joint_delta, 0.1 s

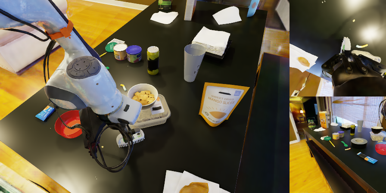R joints -24 27 -7 -141 50 179 -37, 375 -314 56, 14 -13 -98, 67 74 0, 21. Camera 120 -524 613, 59 32 -74, 42 -90 -5

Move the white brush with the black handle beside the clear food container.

R478516521514514518487479
